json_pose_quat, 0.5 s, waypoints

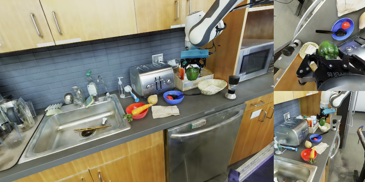R 560 -74 196, 12 -19 -97, 78 63 -3, 79. Camera -24 598 493, 83 -37 -42, -46 -88 -12
{"arm": {"position": [0.560, -0.074, 0.196], "rotation": [0.097, 0.425, 0.898, -0.060], "gripper": 0.079}}

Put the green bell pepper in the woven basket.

{"arm": {"position": [0.541, -0.274, 0.164], "rotation": [0.100, 0.540, 0.833, -0.067], "gripper": 0.039}}
